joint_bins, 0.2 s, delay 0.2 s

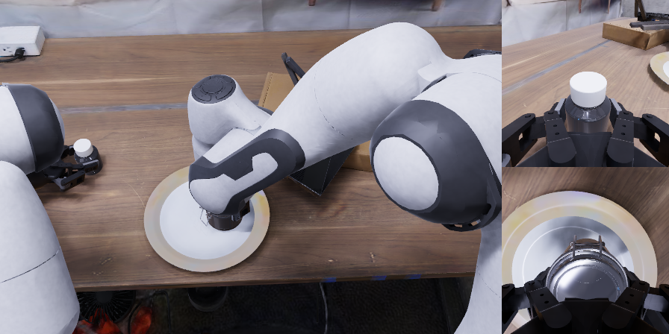R joints 14 23 22 -126 -16 147 56, 447 74 63, 0 -1 -100, -81 -59 0, 76. L joints 16 43 17 -113 -92 103 107, 593 376 42, 55 -75 -37, -80 -60 0, 49. Camera -119 50 970, 58 -3 -81, -5 -100 0

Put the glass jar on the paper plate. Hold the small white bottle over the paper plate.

127 128 129 127 129 129 127 255 128 128 128 128 128 128 128 26
